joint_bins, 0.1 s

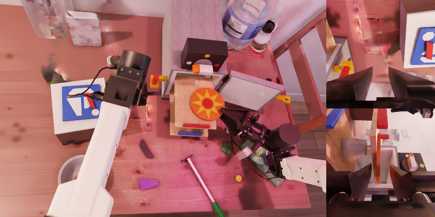R joints 9 115 45 71 -46 -92, 430 -101 147, 56 83 0, -1 1 100, 31. L joints -16 113 111 -61 -6 -16, 465 183 191, 44 -3 -90, -1 100 -4, 26. Camera 147 201 847, 38 -16 -91, -6 -99 15

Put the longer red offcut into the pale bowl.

128 128 128 129 128 128 76 134 131 134 121 129 127 78
